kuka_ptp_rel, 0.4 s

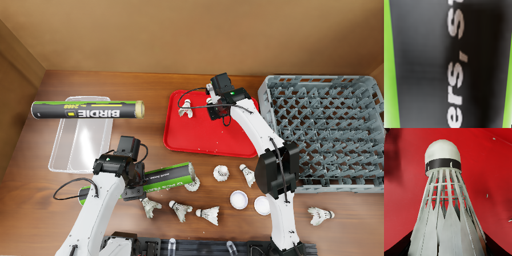R joints 22 137 123 -55 2 -1, 511 -45 89, 32 10 -94, 37 -93 2, 42. L joints -2 75 54 -69 3 -104, 200 228 123, -1 -5 -100, 98 18 -2, 67. Camera 75 54 891, 41 0 -91, 3 -100 1

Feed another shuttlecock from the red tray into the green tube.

R: PTP_REL {A1 -0.25, A2 0.30, A3 0.14, A4 0.07, A5 -0.12, A6 0.14}
R: GRIP(36.9)
L: GRIP(26.1)
